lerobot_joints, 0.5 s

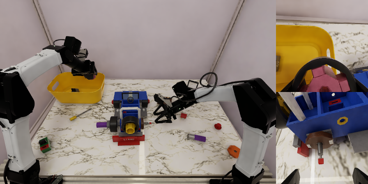R joints 26 110 67 -24 -57 -39, 297 -102 89, -16 85 -50, 94 -1 -33, 73. L joints -13 114 111 -48 4 -14, 514 279 218, 61 -19 -77, -6 -98 19, 78. Camera -161 -1 647, 76 0 -65, 0 -100 1
{"right_j1.pos": 26.3, "right_j2.pos": 109.5, "right_j3.pos": 67.3, "right_j4.pos": -23.8, "right_j5.pos": -57.1, "right_j6.pos": -39.4, "right_grip.pos": 78, "left_j1.pos": -13.0, "left_j2.pos": 114.1, "left_j3.pos": 111.3, "left_j4.pos": -47.8, "left_j5.pos": 4.0, "left_j6.pos": -14.0, "left_grip.pos": 83}

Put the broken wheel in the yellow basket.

{"right_j1.pos": 28.8, "right_j2.pos": 113.3, "right_j3.pos": 68.7, "right_j4.pos": -21.1, "right_j5.pos": -59.2, "right_j6.pos": -36.5, "right_grip.pos": 79, "left_j1.pos": -8.1, "left_j2.pos": 127.0, "left_j3.pos": 123.4, "left_j4.pos": -54.2, "left_j5.pos": -0.7, "left_j6.pos": -0.4, "left_grip.pos": 40}
